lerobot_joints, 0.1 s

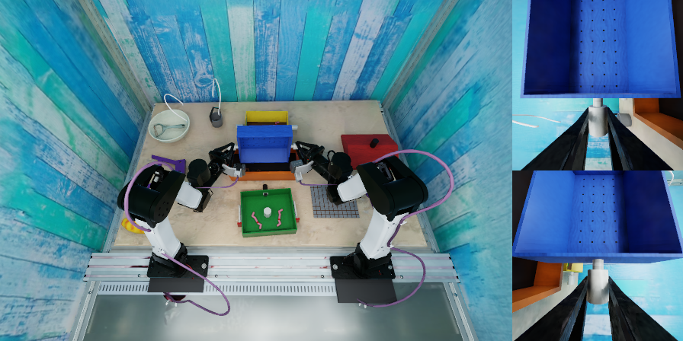R joints 17 109 30 77 -24 -89, 403 -112 139, 76 65 -3, 4 -1 100, 22. L joints -19 104 25 78 11 90, 397 134 141, 87 -50 -3, -3 0 -100, 22. Camera -108 22 852, 49 3 -87, 1 -100 -2
{"right_j1.pos": 16.7, "right_j2.pos": 108.6, "right_j3.pos": 30.3, "right_j4.pos": 77.0, "right_j5.pos": -23.7, "right_j6.pos": -88.8, "right_grip.pos": 24, "left_j1.pos": -19.4, "left_j2.pos": 104.3, "left_j3.pos": 25.4, "left_j4.pos": 77.7, "left_j5.pos": 10.9, "left_j6.pos": 89.9, "left_grip.pos": 24}

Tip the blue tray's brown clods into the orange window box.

{"right_j1.pos": 16.7, "right_j2.pos": 108.6, "right_j3.pos": 30.6, "right_j4.pos": 76.7, "right_j5.pos": -23.9, "right_j6.pos": -88.9, "right_grip.pos": 0, "left_j1.pos": -19.4, "left_j2.pos": 104.0, "left_j3.pos": 25.7, "left_j4.pos": 77.0, "left_j5.pos": 10.4, "left_j6.pos": 89.6, "left_grip.pos": 0}
